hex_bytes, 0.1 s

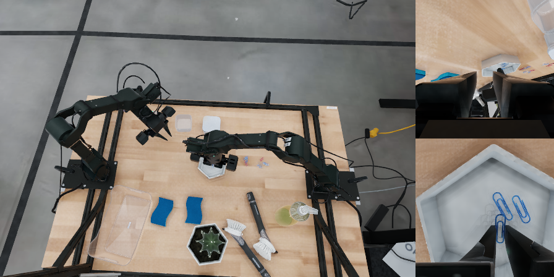R 43 1021 316, 1 100 0, 97 -1 -25, 7. L -150 951 412, 59 71 -39, 67 -15 73, 19. Camera 1052, 2 92 39, 100 -2 0

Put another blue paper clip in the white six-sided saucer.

7F37FF80B7EA804804FFF800800800800800800BE8
